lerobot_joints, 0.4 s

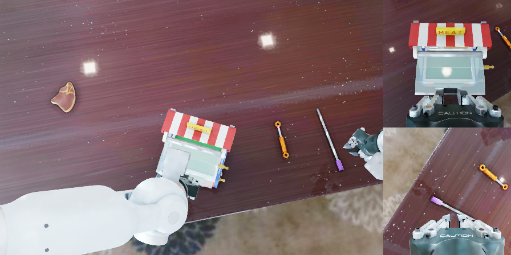R joints 64 29 -137 95 0 9 -24, 453 -423 86, 28 9 -96, 79 55 28, 14. L joints -50 -63 98 -117 -142 10 -46, 437 8 164, 38 -20 -90, -46 -89 0, 26. Camera 183 38 1148, 35 -7 -93, -19 -98 0
{"right_j1.pos": 64.2, "right_j2.pos": 28.7, "right_j3.pos": -136.8, "right_j4.pos": 94.9, "right_j5.pos": 0.3, "right_j6.pos": 9.4, "right_j7.pos": -24.5, "right_grip.pos": 14, "left_j1.pos": -49.8, "left_j2.pos": -62.9, "left_j3.pos": 98.2, "left_j4.pos": -117.1, "left_j5.pos": -141.5, "left_j6.pos": 9.9, "left_j7.pos": -46.0, "left_grip.pos": 26}

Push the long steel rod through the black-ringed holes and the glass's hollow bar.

{"right_j1.pos": 66.6, "right_j2.pos": 19.4, "right_j3.pos": -135.6, "right_j4.pos": 100.8, "right_j5.pos": 6.8, "right_j6.pos": -3.1, "right_j7.pos": -25.5, "right_grip.pos": 14, "left_j1.pos": -49.8, "left_j2.pos": -62.9, "left_j3.pos": 98.2, "left_j4.pos": -117.1, "left_j5.pos": -141.5, "left_j6.pos": 9.9, "left_j7.pos": -46.0, "left_grip.pos": 0}
